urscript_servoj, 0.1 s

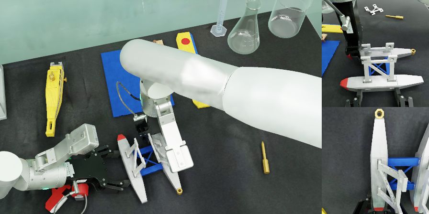R joints 83 -1 -117 -39 -15 -52 53, 508 -23 18, 1 0 -100, -14 99 0, 26. L joints -67 40 105 -67 -52 -14 -40, 451 73 16, 11 -83 -55, -99 -13 0, 65. Camera 98 64 821, 51 -12 -85, -23 -97 0
servoj([1.4561, -0.0191, -2.0383, -0.6894, -0.2587, -0.8995, 0.9200]) # right
rq_move(161) # right
servoj([-1.1638, 0.6910, 1.8356, -1.1765, -0.9145, -0.2376, -0.6961]) # left
rq_move(21) # left

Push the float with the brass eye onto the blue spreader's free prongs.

servoj([1.4552, -0.0218, -2.0382, -0.6851, -0.2566, -0.9009, 0.9220]) # right
rq_move(255) # right
rq_move(25) # left
